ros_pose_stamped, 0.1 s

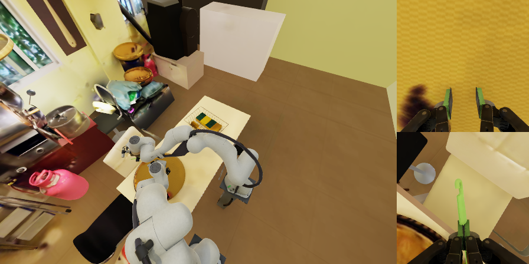R 795 -12 34, 26 10 -96, 68 -73 11, 3. L 491 13 58, 17 -6 -98, -31 -95 0, 41. Camera 63 148 1184, 31 -48 -82, -85 -53 0
right_pose: {position: {x: 0.7949, y: -0.0115, z: 0.0339}, orientation: {x: 0.918, y: 0.369, z: 0.143, w: 0.001}}
right_gripper: {position: 0.0030}
left_pose: {position: {x: 0.4915, y: 0.0132, z: 0.0582}, orientation: {x: 0.984, y: -0.155, z: 0.089, w: 0.014}}
left_gripper: {position: 0.0406}

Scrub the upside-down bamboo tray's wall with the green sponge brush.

right_pose: {position: {x: 0.7915, y: -0.0163, z: 0.0331}, orientation: {x: 0.915, y: 0.379, z: 0.137, w: -0.007}}
right_gripper: {position: 0.0001}
left_pose: {position: {x: 0.4733, y: 0.0229, z: 0.0364}, orientation: {x: 0.985, y: -0.155, z: 0.068, w: 0.011}}
left_gripper: {position: 0.0398}
